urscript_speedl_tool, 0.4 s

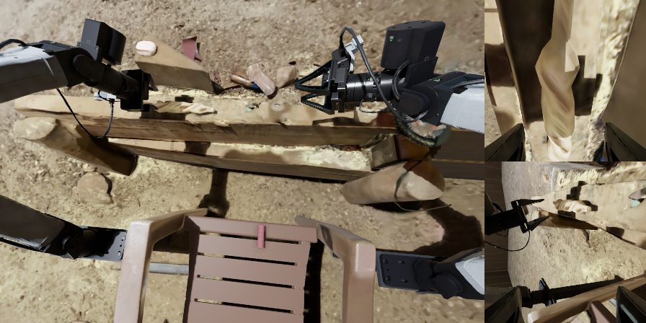R 131 372 309, -89 38 27, 42 90 9, 65. L -289 475 382, 18 91 37, 5 -38 92, 55. Camera 564, -3 94 35, 100 4 0

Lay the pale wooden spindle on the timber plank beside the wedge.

speedl(in_tool([0.000, 0.000, 0.000, 0.00, 0.00, 0.00]), a=5) # right
rq_move(84) # right
speedl(in_tool([0.003, -0.010, -0.031, 0.00, 0.00, -0.01]), a=5) # left
rq_move(110) # left
